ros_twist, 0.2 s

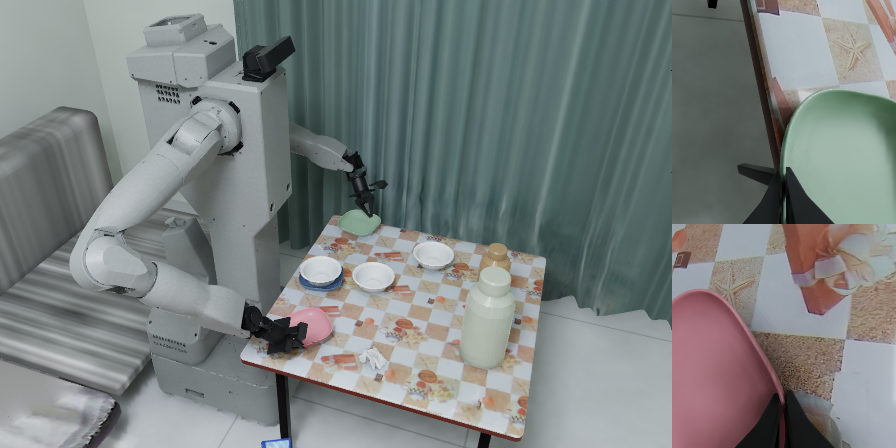R 326 -309 24, 53 46 -72, 19 -88 -43, 4. L 305 415 23, 52 -47 -72, -20 -88 43, 3. Camera 856 -1445 1303, -29 77 -56, 94 35 0

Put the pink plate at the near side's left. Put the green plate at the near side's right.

right_twist: {linear: {x: 0.005, y: -0.002, z: 0.021}, angular: {x: 0.01, y: -0.03, z: 0.00}}
right_gripper: {position: 0.000}
left_twist: {linear: {x: -0.002, y: 0.002, z: 0.020}, angular: {x: 0.02, y: -0.02, z: 0.04}}
left_gripper: {position: 0.000}
